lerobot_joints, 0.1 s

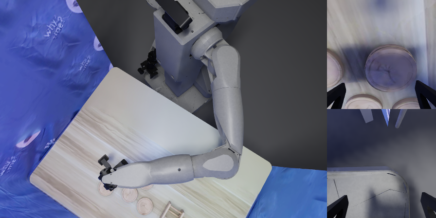R joints 53 -8 7 119 -13 -42 -13, 156 -195 -403, 38 1 -93, 0 -100 -1, 89. L joints 94 52 -94 -84 3 35 88, 663 300 53, 0 0 -100, -100 -7 0, 89. Torso joints -590. Base. Camera 451 367 1091, -14 -17 -97, -78 63 0
{"right_j1.pos": 52.8, "right_j2.pos": -8.1, "right_j3.pos": 6.9, "right_j4.pos": 118.6, "right_j5.pos": -13.1, "right_j6.pos": -41.8, "right_j7.pos": -13.2, "right_grip.pos": 99, "left_j1.pos": 93.7, "left_j2.pos": 52.5, "left_j3.pos": -94.5, "left_j4.pos": -84.0, "left_j5.pos": 2.7, "left_j6.pos": 35.2, "left_j7.pos": 88.3, "left_grip.pos": 99, "t1.pos": -590.0, "forward.pos": 0.0, "left.pos": 0.0, "turn_left.pos": 0.0}

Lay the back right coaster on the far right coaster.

{"right_j1.pos": 52.8, "right_j2.pos": -8.1, "right_j3.pos": 6.9, "right_j4.pos": 118.6, "right_j5.pos": -13.1, "right_j6.pos": -41.8, "right_j7.pos": -13.2, "right_grip.pos": 99, "left_j1.pos": 93.8, "left_j2.pos": 49.2, "left_j3.pos": -94.3, "left_j4.pos": -77.7, "left_j5.pos": 2.7, "left_j6.pos": 32.1, "left_j7.pos": 88.7, "left_grip.pos": 100, "t1.pos": -590.0, "forward.pos": 0.0, "left.pos": 0.0, "turn_left.pos": 0.0}
